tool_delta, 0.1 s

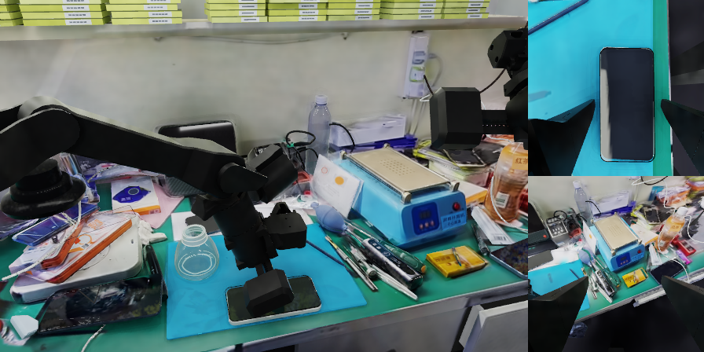R 276 160 393, 9 65 76, 99 -2 -11, 86. L 13 418 412, 34 94 8, 21 1 -98, 78. Camera 453, 0 46 89, 100 0 0

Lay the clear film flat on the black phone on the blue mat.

R500500500500500500501 L503500492500500500508
